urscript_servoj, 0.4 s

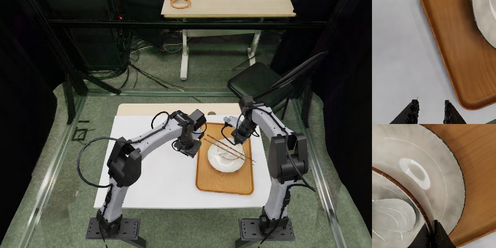R joints 9 112 89 -66 -11 -38, 361 -223 92, -2 19 -98, 72 -68 -15, 5. L joints -44 123 107 -71 9 -17, 289 -8 104, -7 -15 -99, -47 -87 17, 24. Camera -142 -13 979, 56 3 -83, 1 -100 -3
servoj([0.1509, 1.9554, 1.5480, -1.1542, -0.1855, -0.6588]) # right
rq_move(241) # right
servoj([-0.7707, 2.1430, 1.8755, -1.2406, 0.1594, -0.2928]) # left
rq_move(189) # left

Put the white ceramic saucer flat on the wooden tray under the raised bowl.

servoj([0.1637, 1.9488, 1.4612, -1.0417, -0.1965, -0.5999]) # right
rq_move(255) # right
servoj([-0.7155, 2.0900, 1.8169, -1.1877, 0.2423, -0.4357]) # left
rq_move(190) # left
